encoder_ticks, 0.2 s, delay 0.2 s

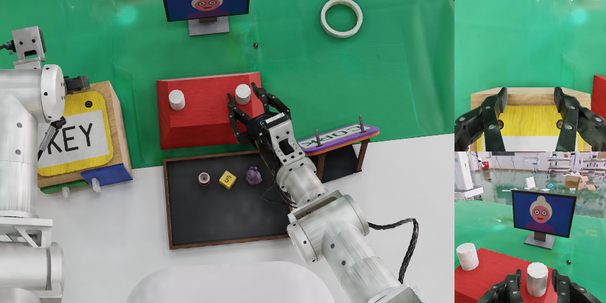R joints 32 9 -122 49 14 4 94, 575 -79 88, 83 29 -47, 33 -94 0, 47. L joints -69 -15 114 -41 -24 66 -100, 608 275 150, 37 4 -93, 10 -100 0, 66. Camera 139 1 1314, 25 -3 -97, -11 -99 0
2410,2152,663,2602,2204,2095,3116,47,1261,1876,3345,1586,1778,2804,910,66

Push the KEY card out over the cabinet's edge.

2410,2152,663,2602,2204,2095,3116,48,1262,1878,3346,1597,1778,2796,914,66
